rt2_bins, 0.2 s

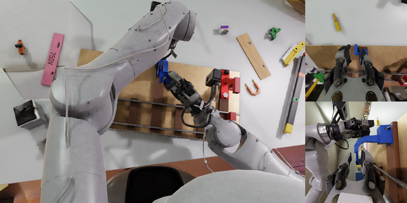R 416 30 134, 79 61 -3, -3 -1 -100, 27. L 535 62 77, 19 2 -98, -13 -99 -5, 28. Camera 155 195 868, 23 -14 -96, -3 -99 14

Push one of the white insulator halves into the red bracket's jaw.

0 123 124 128 128 128 128 196 128 127 127 128 128 128 195
